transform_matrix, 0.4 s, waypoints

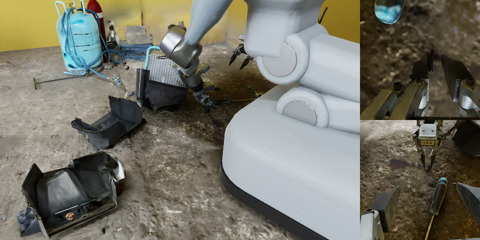R 310 -309 214, 13 72 -68, 98 -18 0, 70. L 353 -153 15, -13 -41 -90, -95 30 0, 19. Camera -345 839 690, 57 -64 -52, -75 -66 0
right matrix: 0.118 0.984 0.132 0.310 0.674 -0.177 0.718 -0.309 0.730 0.004 -0.684 0.214; gripper: 0.070
left matrix: -0.271 -0.954 -0.127 0.353 -0.862 0.300 -0.409 -0.153 0.429 -0.001 -0.903 0.015; gripper: 0.019

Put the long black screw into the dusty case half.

right matrix: 0.118 0.984 0.132 0.310 0.674 -0.177 0.717 -0.309 0.730 0.004 -0.684 0.214
left matrix: -0.278 -0.952 -0.125 0.354 -0.863 0.305 -0.403 -0.155 0.421 -0.004 -0.907 0.009; gripper: 0.000
